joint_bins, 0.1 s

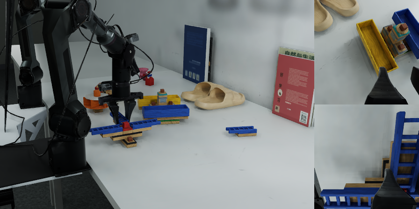R joints 32 86 -45 3 54 -58, 196 -171 59, 2 0 -100, 100 -3 2, 31. L joints -32 88 -61 -19 25 20, 340 51 157, 48 -47 -74, -65 -76 5, 38. Camera -200 -1169 451, 44 84 -30, 89 -46 1

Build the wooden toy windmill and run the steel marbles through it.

128 128 128 128 128 128 0 128 128 128 128 128 128 97
